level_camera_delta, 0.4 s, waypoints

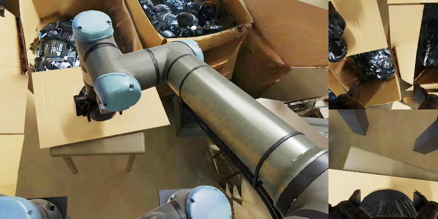R -48 657 307, 6 99 -13, -93 0 -37, 86. L -290 379 379, -2 88 47, -100 1 -6, 87. Camera 1000, 18 87 46, 98 -20 0

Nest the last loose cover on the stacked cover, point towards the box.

R519485585500520501490 L500500500500500500501
